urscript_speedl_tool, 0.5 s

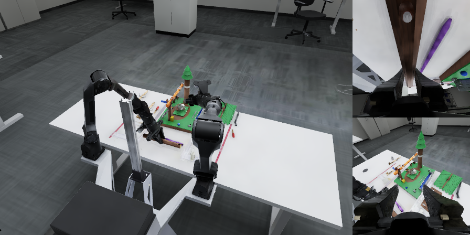R 93 655 968, -29 54 79, 96 9 28, 60. L -87 887 918, 46 87 -17, 38 -2 92, 24. Camera 926, 0 62 78, 100 1 0

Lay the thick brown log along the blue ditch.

speedl(in_tool([-0.032, -0.007, 0.075, 0.37, -0.28, 1.25]), a=5) # right
rq_move(118) # right
speedl(in_tool([-0.047, 0.039, -0.211, -0.69, -0.08, 0.85]), a=5) # left
rq_move(255) # left
